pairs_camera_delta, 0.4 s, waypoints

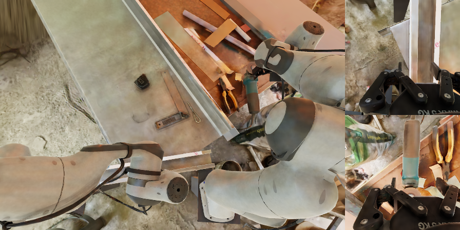R 452 -184 907, 0 28 96, -100 -3 1, 87. L -77 280 825, -27 21 94, -14 -98 18, 65. Camera 955, 0 -28 -96

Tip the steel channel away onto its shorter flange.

R: position x=+0 y=+0 z=+0 grip=+1 | L: position x=-12 y=+10 z=+63 grip=-17
